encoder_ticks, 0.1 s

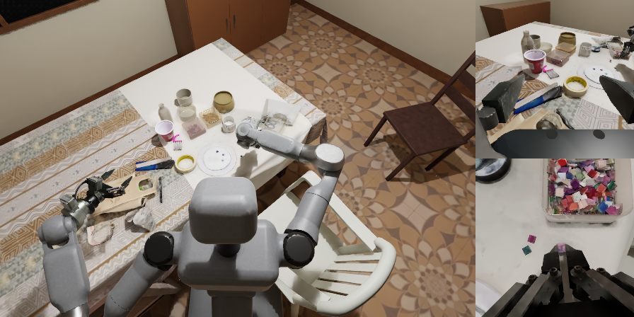R joints -145 -62 110 88 158 -5 80, 604 -99 36, 39 -15 -91, -35 -94 0, 10. L joints 135 -52 -122 -120 -74 26 50, 301 452 265, 89 -38 -27, -38 -92 4, 88. Camera -186 -44 1168, 53 3 -85, 3 -100 -1
398,1342,3303,3044,3844,1989,2957,10,3585,1461,656,683,1202,2339,2622,88

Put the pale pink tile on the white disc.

399,1342,3304,3045,3844,1989,2957,4,3585,1461,656,683,1202,2339,2622,88
